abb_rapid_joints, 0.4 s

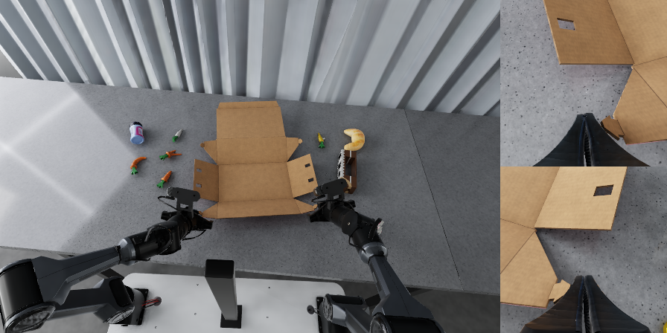R joints -1 68 -33 22 24 -42, 291 -264 55, 61 18 -77, 35 -93 7, 0. L joints -53 75 -37 46 38 -76, 246 131 53, 63 -5 -78, -15 -99 -6, 0. Camera -100 -31 834, 56 -1 -83, 3 -100 3
T_ROB_R: MoveAbsJ [-0.9,68.4,-32.7,22.4,24.5,-42.1], vmax, fine, tool0;
T_ROB_R: g_MoveTo 0.0;
T_ROB_L: MoveAbsJ [-52.6,75.3,-36.7,45.7,38.1,-76.2], vmax, fine, tool0;
T_ROB_L: g_MoveTo 0.0;

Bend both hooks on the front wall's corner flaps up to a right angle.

T_ROB_R: MoveAbsJ [3.9,68.1,-33.7,15.2,24.3,-31.7], vmax, fine, tool0;
T_ROB_L: MoveAbsJ [-53.8,78.4,-40.4,45.0,39.5,-76.8], vmax, fine, tool0;
